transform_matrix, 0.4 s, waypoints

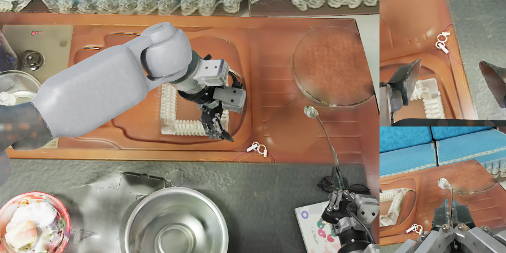R 446 -231 205, 92 19 -34, 18 -98 -8, 5. L 529 -17 141, -3 -52 -85, -100 7 -2, 70. Camera 120 3 1125, 36 7 -93, 20 -98 0
right matrix: 0.351 0.177 0.920 0.446 -0.016 -0.981 0.195 -0.231 0.936 -0.083 -0.341 0.205; gripper: 0.005
left matrix: -0.072 -0.997 -0.025 0.529 -0.850 0.074 -0.522 -0.017 0.522 -0.016 -0.853 0.141; gripper: 0.070

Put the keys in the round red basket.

right matrix: 0.347 0.171 0.922 0.449 -0.019 -0.982 0.189 -0.239 0.938 -0.083 -0.338 0.209; gripper: 0.000
left matrix: -0.103 -0.994 -0.048 0.538 -0.879 0.114 -0.463 -0.045 0.465 -0.005 -0.885 0.078
